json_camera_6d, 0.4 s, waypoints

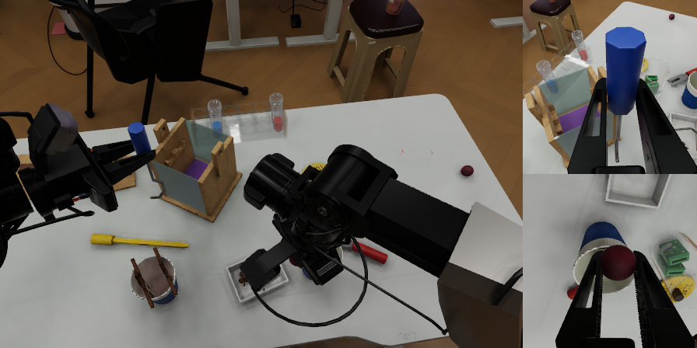R 59 134 569, -9 49 87, -55 -75 36, 22. L -166 -34 491, 77 -40 49, 62 66 -43, 20. Camera 688, 0 -55 -84
{"right": {"position": [0.059, 0.134, 0.569], "rotation": [-0.829, 0.446, -0.338, -0.552, -0.751, 0.363], "gripper": 0.022}, "left": {"position": [-0.166, -0.034, 0.491], "rotation": [0.153, -0.633, -0.758, 0.617, 0.661, -0.427], "gripper": 0.020}}

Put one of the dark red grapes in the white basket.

{"right": {"position": [0.029, 0.154, 0.622], "rotation": [-0.883, 0.352, -0.311, -0.464, -0.756, 0.461], "gripper": 0.020}, "left": {"position": [-0.166, -0.034, 0.491], "rotation": [0.153, -0.634, -0.758, 0.619, 0.659, -0.427], "gripper": 0.000}}
